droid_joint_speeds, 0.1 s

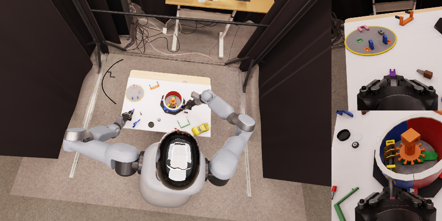R joints -1 56 -61 63 36 -18 -50, 478 -71 50, -10 53 -84, 97 -12 -19, 11. L joints 27 -21 69 -83 -73 -26 -7, 421 364 9, 75 -26 -61, -32 -95 1, 13. Camera -1 42 1400, 31 2 -95, 10 -99 1

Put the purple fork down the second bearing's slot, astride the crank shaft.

[0.00, 0.00, 0.00, 0.00, 0.00, 0.00, 0.00, 1.00, -0.01, 0.00, 0.00, -0.02, 0.01, 0.03, -0.01, 0.98]
